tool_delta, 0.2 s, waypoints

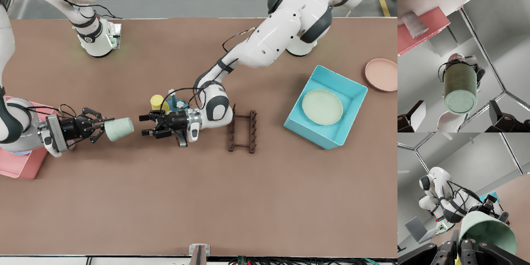R -323 772 327, 97 6 24, 18 50 -85, 5. L -228 803 323, -95 -21 -21, 29 -50 -82, 86. Camera 1032, -1 94 34, 100 2 0

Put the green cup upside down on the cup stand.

R500500500500500500496 L502498533500500500501
